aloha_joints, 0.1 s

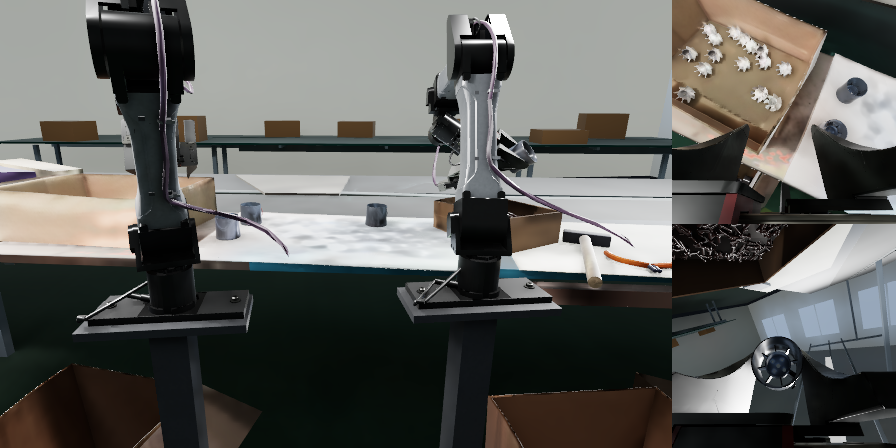R joints -10 111 87 -76 56 -56, 282 -444 179, -25 -80 -55, 83 -47 30, 54. L joints 18 61 37 -3 6 3, 329 320 160, 88 17 -45, 20 -98 0, 83. Camera -565 52 286, 96 -10 -27, -11 -99 0
[0.313, 1.065, 0.641, -0.045, 0.103, 0.048, 0.96, -0.183, 1.934, 1.510, -1.332, 0.981, -0.981, 0.62]

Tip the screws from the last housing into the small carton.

[0.313, 1.065, 0.641, -0.045, 0.103, 0.048, 0.96, -0.224, 1.844, 1.415, -1.156, 0.789, -1.077, 0.49]
